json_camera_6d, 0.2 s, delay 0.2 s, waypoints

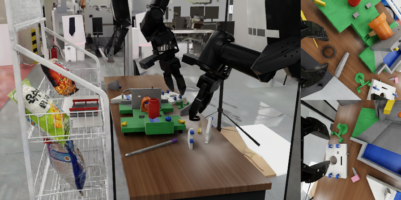R 120 -31 1426, 27 86 43, -51 -25 83, 67. L 171 59 1216, -28 85 44, 56 -23 80, 66. Camera 438, 0 -96 -29
{"right": {"position": [0.120, -0.031, 1.426], "rotation": [-0.820, 0.439, -0.369, -0.505, -0.250, 0.826], "gripper": 0.067}, "left": {"position": [0.171, 0.059, 1.216], "rotation": [-0.779, -0.475, 0.411, 0.559, -0.228, 0.797], "gripper": 0.066}}

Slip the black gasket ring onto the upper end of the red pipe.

{"right": {"position": [0.121, -0.031, 1.426], "rotation": [-0.816, 0.437, -0.378, -0.510, -0.239, 0.826], "gripper": 0.067}, "left": {"position": [0.170, 0.064, 1.218], "rotation": [-0.781, -0.475, 0.406, 0.556, -0.231, 0.798], "gripper": 0.026}}
